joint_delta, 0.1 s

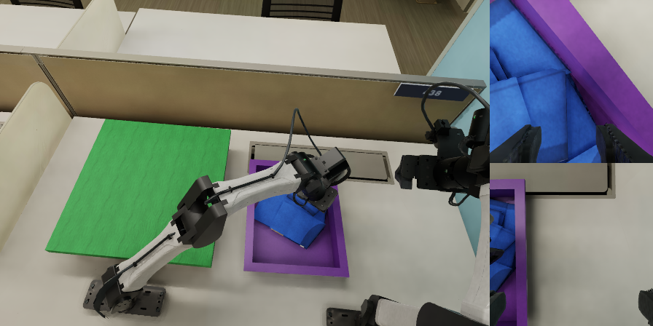R joints -13 77 98 -84 -7 -13, 276 -352 315, 46 1 -89, 2 -100 0, 81. L joints -57 145 135 -55 5 -22, 310 -191 83, 15 -41 -90, -62 -75 23, 33. Camera -92 12 858, 55 3 -84, 10 -99 3

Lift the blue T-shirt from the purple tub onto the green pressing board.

R500500500500500500501 L499505485521502503499
